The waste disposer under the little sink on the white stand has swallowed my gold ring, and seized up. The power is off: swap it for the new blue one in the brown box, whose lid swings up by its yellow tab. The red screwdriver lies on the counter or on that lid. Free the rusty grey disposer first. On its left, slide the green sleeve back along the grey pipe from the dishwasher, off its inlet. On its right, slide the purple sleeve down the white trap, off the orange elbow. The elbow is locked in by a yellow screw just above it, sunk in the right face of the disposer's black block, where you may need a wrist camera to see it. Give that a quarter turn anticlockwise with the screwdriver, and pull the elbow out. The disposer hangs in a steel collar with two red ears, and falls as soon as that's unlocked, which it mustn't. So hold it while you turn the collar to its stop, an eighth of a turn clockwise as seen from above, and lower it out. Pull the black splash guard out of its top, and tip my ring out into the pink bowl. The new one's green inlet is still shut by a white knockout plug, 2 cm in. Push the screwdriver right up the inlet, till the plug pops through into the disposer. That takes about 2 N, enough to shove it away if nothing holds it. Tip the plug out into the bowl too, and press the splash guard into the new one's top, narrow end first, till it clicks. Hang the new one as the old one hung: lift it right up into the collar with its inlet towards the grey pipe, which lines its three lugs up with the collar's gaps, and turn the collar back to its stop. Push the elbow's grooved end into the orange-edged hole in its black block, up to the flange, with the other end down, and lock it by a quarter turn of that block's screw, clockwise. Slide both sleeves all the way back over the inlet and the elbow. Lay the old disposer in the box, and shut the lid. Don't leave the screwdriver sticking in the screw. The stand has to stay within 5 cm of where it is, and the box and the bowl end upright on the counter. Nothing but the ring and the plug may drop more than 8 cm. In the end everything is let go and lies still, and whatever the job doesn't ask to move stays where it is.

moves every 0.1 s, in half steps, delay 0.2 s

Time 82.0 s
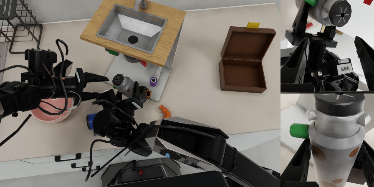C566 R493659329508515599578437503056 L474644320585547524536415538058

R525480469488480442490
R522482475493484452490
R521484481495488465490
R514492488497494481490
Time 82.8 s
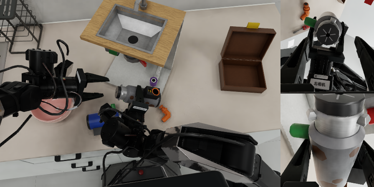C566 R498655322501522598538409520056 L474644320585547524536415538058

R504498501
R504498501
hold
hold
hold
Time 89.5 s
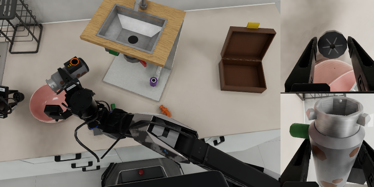C566 R438650335435506576495400503056 L390677326510582556514443581038

R486484498533488468490
R484488496533488468490
R483492491533488468490
R483492491533488470490
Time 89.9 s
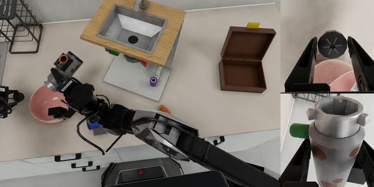C566 R435647335429505571471407477056 L390677326510582556514443581038

R482494487535488471490
R480494485537488471490
R480496483536488473490
R481498481536488475490
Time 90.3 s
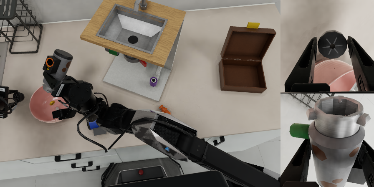C566 R432644333424503565455425451056 L390677326510582556514443581038

R479498477538488475490
R477496474538488477490
R485496482520492489490
R493500491
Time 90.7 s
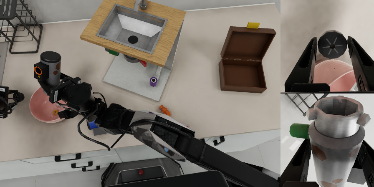C566 R428644330419500559448453429056 L390677326510582556514443581038

R499502496
R499504496
R499504496
hold
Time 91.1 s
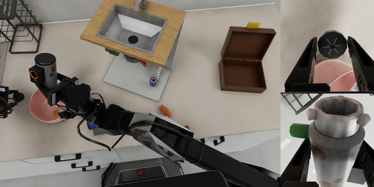C566 R428644329419500558448455427056 L390677326510582556514443581038

hold
hold
hold
hold
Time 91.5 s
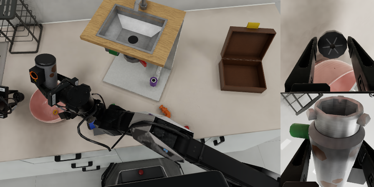C566 R427644329419500558448455427056 L390677326510582556514443581038

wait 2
R510498503487502508490
R517498509473502518490
R531496511457502528490
R539496512446502535490
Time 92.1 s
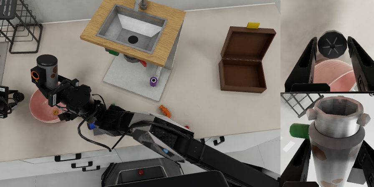C566 R428645329419501558451444433056 L390677326510582556514443581038

R549496511444504534490
R551496508444504534490
R554498502444504536490
R559498501444506536490
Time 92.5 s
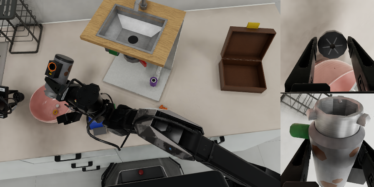C566 R437646330419504558470411466056 L390677326510582556514443581038

R563500497444506534490
R567498496444506534490
R570498492444508534490
R572498490444508536490
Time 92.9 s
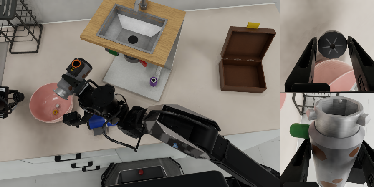C566 R448647328420508559497400509056 L390677326510582556514443581038

R577498485446508537490
R579500483446510535490
R582500480444510534490
R584498476444510534490
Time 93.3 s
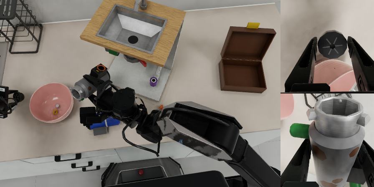C566 R463648325421511560525416548056 L390677326510582556514443581038

R587496474444510534490
R589496475446512535490
R594494481445518530490
R597492488444524526490
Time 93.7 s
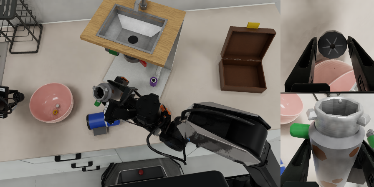C566 R479648319422516561548453574056 L390677326510582556514443581038

R603484499444532522490
R609480504445536516490
R616474509450542511490
R622468512454548509490
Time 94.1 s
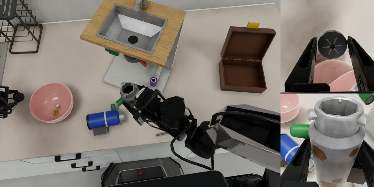C566 R498647317432531566568497573056 L390677326510582556514443581038

R625472516456552508490
R624480522458554508490
R611492541460556510490
R601504553462556511490
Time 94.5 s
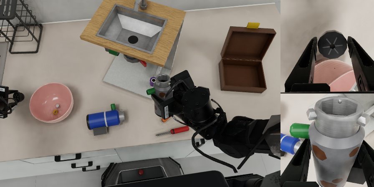C566 R522645319454552572589522540056 L390677326510582556514443581038

R592522574462558513490
R588536588459558514490
R591546594461558515490
R596554591461560517490
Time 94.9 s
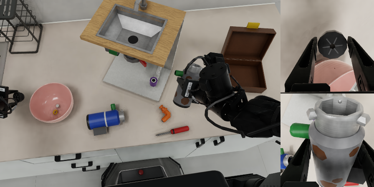C566 R541646331476568569592538495056 L390677326510582556514443581038

R603556580461562518490
R609554573463560519490
R616554562465560519490
R620554552467562519490
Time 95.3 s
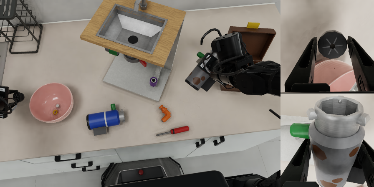C566 R559655347491582556574544448056 L390677326510582556514443581038

R623554540467564521490
R623554530469562522490
R627554519470562522490
R626554510470564524490
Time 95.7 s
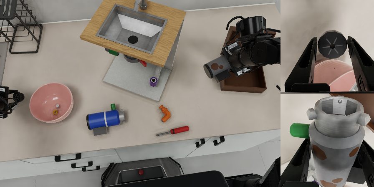C566 R582663355498591541535539415056 L390677326510582556514443581038

R605544501475552521490
R583538496480540515490
R541524494487520508490
R515514496493506503490
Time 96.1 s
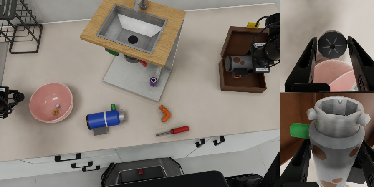C566 R602670357497596528496528404056 L390677326510582556514443581038

R499508496
R499508496
R499508494
R499508494
R501506496
R501506496
hold
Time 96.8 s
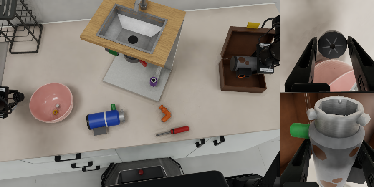C566 R604672356496597526493525403056 L390677326510582556514443581038

hold
hold
R498524500497500504490
R498542500497500508490
R500538498497502506490
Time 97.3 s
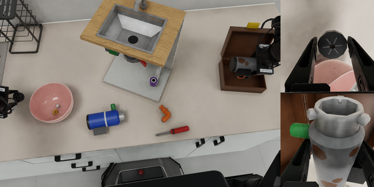C566 R604672356495597525493525403056 L390677326510582556514443581038

R503534496
R502528500
R502526502
R502518500
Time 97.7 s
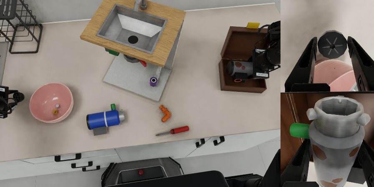C566 R603680356493597524492523403056 L390677326510582556514443581038

R502514500
R502514502
R502516500
R502518500
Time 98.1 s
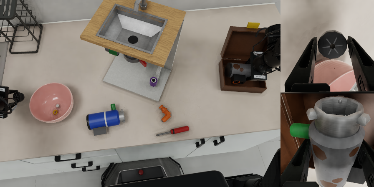C566 R603683356493597524492523403056 L390677326510582556514443581038

R502516500500500502490
R502514500
R504508501
R502502502
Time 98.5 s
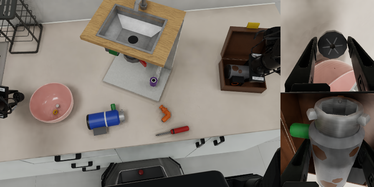C566 R603686356492597523491522403056 L390677326510582556514443581038

hold
hold
R502504502
R502510502
R502510500
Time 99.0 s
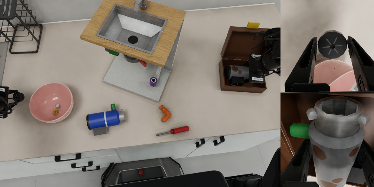C566 R603687356492597523491522403056 L390677326510582556514443581038

R502506500
R502504500500500500515
R502502500500500500515
R502502498500500500510
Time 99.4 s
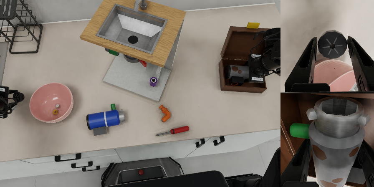C566 R603687356492597524491523403060 L390677326510582556514443581038

R500504498
hold
hold
hold
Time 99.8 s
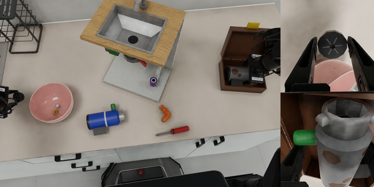C566 R604687356492597524491523403070 L390677326510582556514443581038

R503480496
R503458490
R508424489503496496500
R509398491507492493500
R507408509513470482500
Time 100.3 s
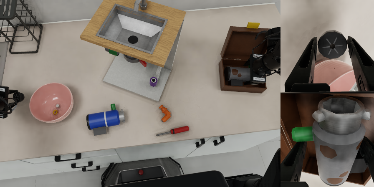C566 R604682354492597522493522403070 L390677326510582556514443581038

R502428525518450472500
R497446534517446468490
R495454536517448466490
R494452540517448468495
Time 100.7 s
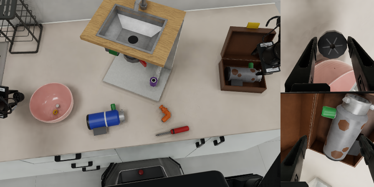C566 R606667358501595531527530408065 L390677326510582556514443581038

R494450542515446468500
R493450546515446468500
R491454545515446470500
R491454547515446470500
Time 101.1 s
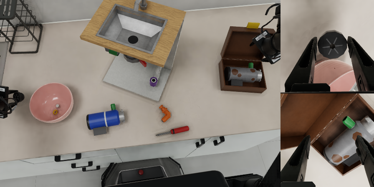C566 R605659366508590542567527431061 L390677326510582556514443581038

R491452549515446470500
R490452551515446470500
R490452551515446470500
R490462539510458475500
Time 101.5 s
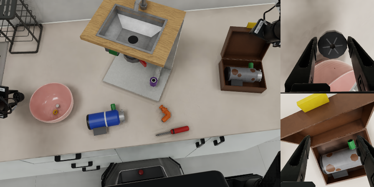C566 R605649376508583555594513467061 L390677326510582556514443581038

R492472529509468481500
R492486515503482490500
R495496505
R496500499
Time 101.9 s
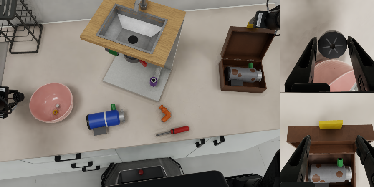C566 R604642382506578562600500491061 L390677326510582556514443581038

R496504497
R496502497
R496502497
R496502499
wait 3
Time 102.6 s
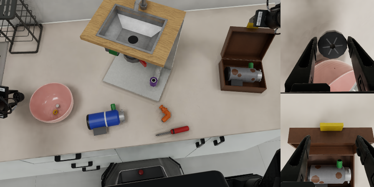C566 R603642382505579561600500492061 L390677326510582556514443581038

hold
R503512508
R506524517
R507534523
R507532523
R507526519500500502500
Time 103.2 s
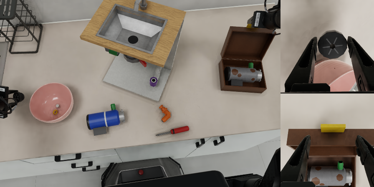C566 R603646384505579561600500492061 L390677326510582556514443581038

R506520515
R506512511
R507508509
R506506511
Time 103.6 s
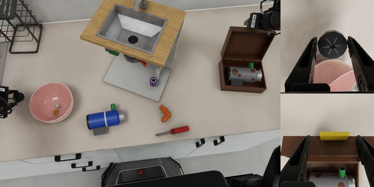C566 R603651387504580560600501492061 L390677326510582556514443581038

R506508513
R506510513
R506512513
R505506509
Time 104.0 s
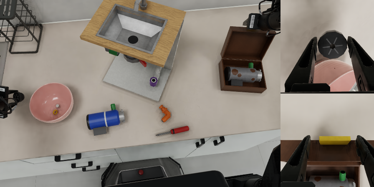C566 R604653388504580560600501492061 L390677326510582556514443581038

R505502505
R506496503
R506496503
R504496503
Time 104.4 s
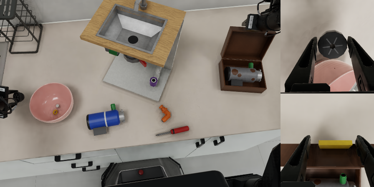C566 R604654389504580560600501492061 L390677326510582556514443581038

R504496503502500500474
R504498503502500500474
R504498501502500500487
R502498500500500498495
R502498500500500500495
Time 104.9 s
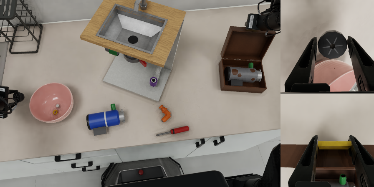C566 R604654389504580561600501492040 L390677326510582556514443581038

R502498500500500500495
R502498500500500500505
hold
hold
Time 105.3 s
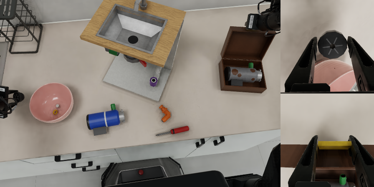C566 R604654389504580560600501492040 L390677326510582556514443581038

hold
R501490482
R499480465
R499474441502502500500
R497472427
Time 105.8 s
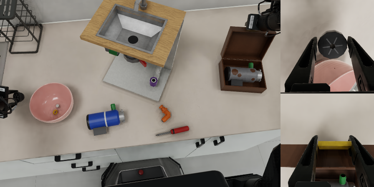C566 R604653387503579561600501493040 L390677326510582556514443581038

R495476437
R493486436
R492492430502502500500
R493492436
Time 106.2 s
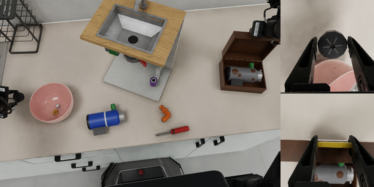C566 R604649376504578562600501493040 L390677326510582556514443581038

R492502434
R490508428
R492510434
R493518438500500502500
